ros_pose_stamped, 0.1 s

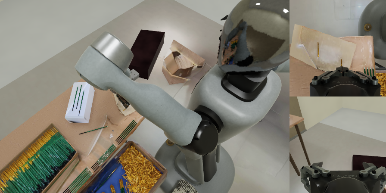R 304 -559 412, 71 40 -57, 50 -87 1, 101. L 378 178 255, 0 0 -100, -100 0 0, 2. Camera -23 452 1163, 36 -37 -86, -72 -69 0
right_pose: {position: {x: 0.3039, y: -0.5591, z: 0.4123}, orientation: {x: -0.857, y: -0.231, z: -0.446, w: 0.116}}
right_gripper: {position: 0.1010}
left_pose: {position: {x: 0.3781, y: 0.1784, z: 0.2553}, orientation: {x: 0.708, y: -0.707, z: 0.000, w: 0.003}}
left_gripper: {position: 0.0021}

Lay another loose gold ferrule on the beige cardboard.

left_pose: {position: {x: 0.4025, y: 0.1605, z: 0.2509}, orientation: {x: 0.708, y: -0.706, z: 0.001, w: 0.001}}
left_gripper: {position: 0.0000}
